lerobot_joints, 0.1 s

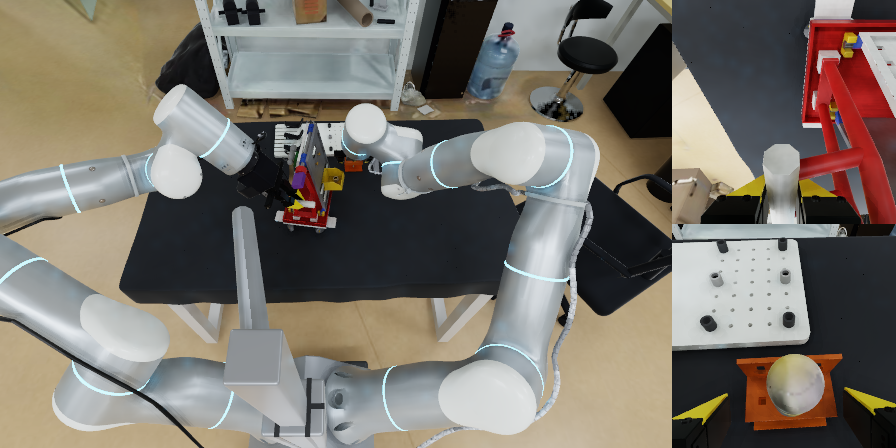R joints 33 -54 -31 107 -86 70 84, 737 -109 51, 50 3 -86, 6 -100 0, 72. L joints 40 -34 -52 123 43 42 -126, 447 46 200, -8 -64 -77, 99 -12 0, 16. Camera -115 -42 965, 55 -1 -84, 1 -100 2
{"right_j1.pos": 32.6, "right_j2.pos": -53.9, "right_j3.pos": -31.1, "right_j4.pos": 106.6, "right_j5.pos": -86.1, "right_j6.pos": 69.8, "right_j7.pos": 83.7, "right_grip.pos": 84, "left_j1.pos": 40.3, "left_j2.pos": -33.7, "left_j3.pos": -51.7, "left_j4.pos": 123.2, "left_j5.pos": 43.2, "left_j6.pos": 41.7, "left_j7.pos": -125.7, "left_grip.pos": 19}

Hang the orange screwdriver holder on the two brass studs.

{"right_j1.pos": 31.5, "right_j2.pos": -55.6, "right_j3.pos": -31.5, "right_j4.pos": 104.9, "right_j5.pos": -86.6, "right_j6.pos": 70.7, "right_j7.pos": 84.0, "right_grip.pos": 85, "left_j1.pos": 40.3, "left_j2.pos": -33.7, "left_j3.pos": -51.7, "left_j4.pos": 123.2, "left_j5.pos": 43.2, "left_j6.pos": 41.7, "left_j7.pos": -125.7, "left_grip.pos": 0}
